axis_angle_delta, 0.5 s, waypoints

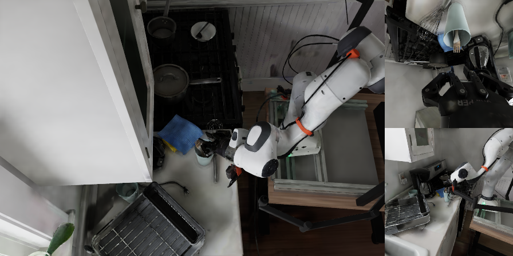R 398 154 227, 63 -55 -55, 66 75 1, 35. Camera 399 749 1418, 4 -47 -88, -100 -7 0

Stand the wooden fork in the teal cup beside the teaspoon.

position: -0.1 -0.1 0.1; rotation: 0.65 -0.30 0.70 0.2; gripper: 3.4
